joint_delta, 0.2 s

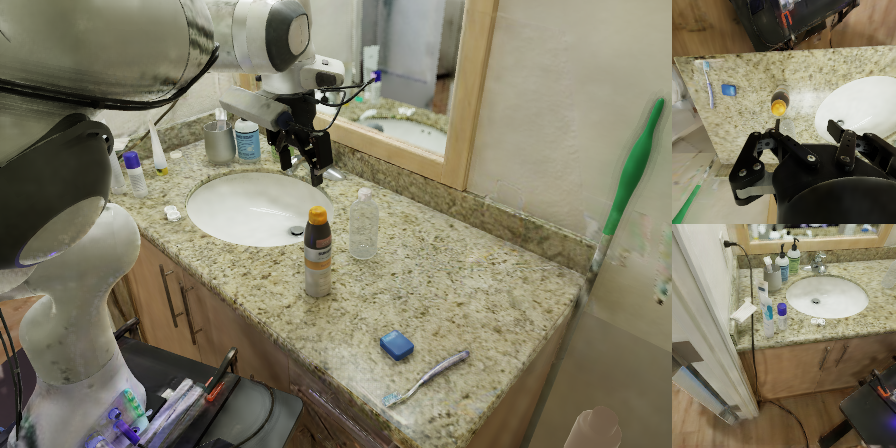R joints 38 -49 -55 -139 -42 106 30, 377 -203 237, 6 -4 -100, 43 90 -2, 83. Camera -312 -538 650, 77 30 -56, 36 -93 0

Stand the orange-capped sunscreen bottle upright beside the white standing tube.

R487505483525517474492501
